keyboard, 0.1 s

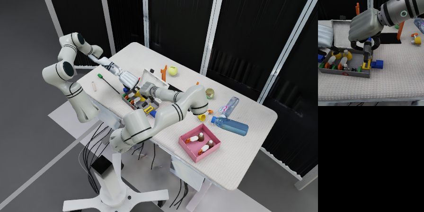R -51 1049 910, 4 99 -14, -73 13 68, 29, tips -16 96 111, -32 121 134, -29 87 77, -41 86 60, -60 81 54. L -169 1087 1021, -7 99 -10, 78 -1 -62, 29, tips 17 94 112, 42 118 138, 36 84 80, 49 85 63, 64 81 53. Camera 1150, 0 77 64, 100 0 0

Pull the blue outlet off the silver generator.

R> d5 r2 s1 i2 q2 l2 x29 L> d7 r12 s1 e1 l1 z7
